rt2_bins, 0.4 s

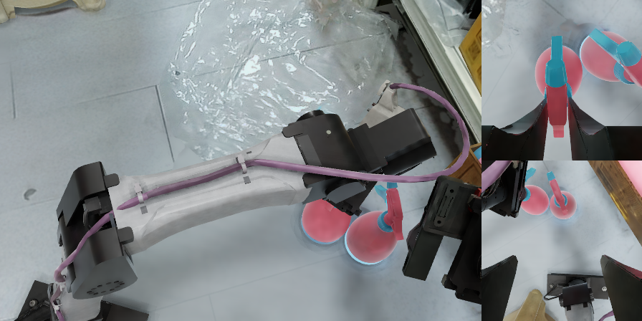R 174 -211 362, 67 8 -74, 4 -100 -7, 87. L 278 -106 182, 44 -21 -87, -39 -92 2, 20. Camera 3 -24 839, 39 11 -91, 27 -96 0

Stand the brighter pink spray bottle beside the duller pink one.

0 128 128 128 128 128 128 0 128 128 126 128 127 132 255
